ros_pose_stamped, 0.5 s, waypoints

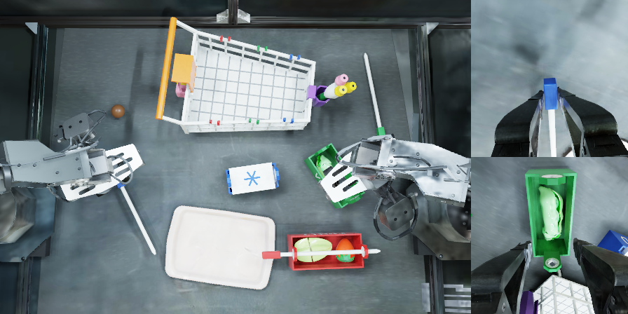R 76 -217 103, 0 0 -100, -53 85 0, 44. L 64 237 43, 1 2 -100, 46 -89 -1, 13. Camera 0 1 862, 14 -1 -99, 0 -100 1
right_pose: {position: {x: 0.0758, y: -0.2167, z: 0.1033}, orientation: {x: -0.277, y: 0.961, z: -0.001, w: 0.000}}
right_gripper: {position: 0.0439}
left_pose: {position: {x: 0.0636, y: 0.2371, z: 0.0425}, orientation: {x: -0.971, y: -0.238, z: -0.009, w: 0.007}}
left_gripper: {position: 0.0128}

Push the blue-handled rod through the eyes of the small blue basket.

right_pose: {position: {x: 0.0759, y: -0.2165, z: 0.1030}, orientation: {x: -0.277, y: 0.961, z: -0.001, w: 0.000}}
right_gripper: {position: 0.0442}
left_pose: {position: {x: 0.0633, y: 0.2330, z: 0.0538}, orientation: {x: -0.972, y: -0.235, z: -0.008, w: -0.001}}
left_gripper: {position: 0.0000}
